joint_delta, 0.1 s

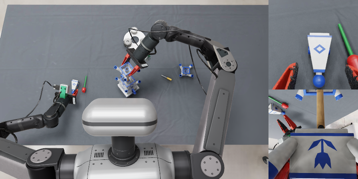R joints 42 158 -90 38 -69 116, 410 -9 271, -39 55 -73, -82 -58 0, 52. L joints 9 114 -48 106 56 -90, 387 301 46, 78 -19 -60, -23 -97 1, 54. Camera 30 -19 1142, 31 -2 -95, -3 -100 1

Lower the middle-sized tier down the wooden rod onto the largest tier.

R497496502497500495459 L500500500500500500499
